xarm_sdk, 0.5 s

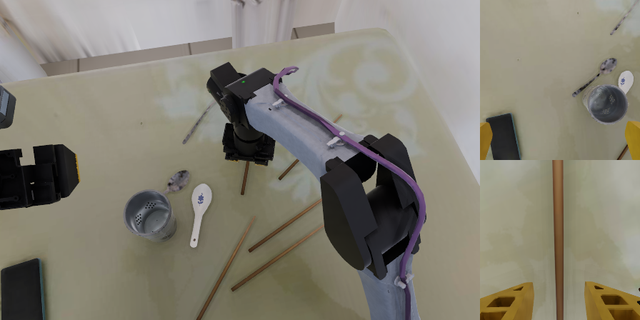R 391 -26 33, 1 0 -100, -25 -97 0, 32. L 278 275 303, 46 -2 -89, 1 -100 2, 93. Camera 97 19 698, 40 -4 -92, -9 -100 0
right.set_servo_cartesian([390.7, -25.7, 33.2, 179.9, -0.6, -14.7])
right.set_gripper_position(291)
left.set_servo_cartesian([277.8, 275.5, 303.5, 178.4, -27.2, 1.5])
left.set_gripper_position(850)

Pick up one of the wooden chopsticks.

right.set_servo_cartesian([388.8, -25.8, 26.3, 179.9, 0.2, -15.1])
right.set_gripper_position(284)
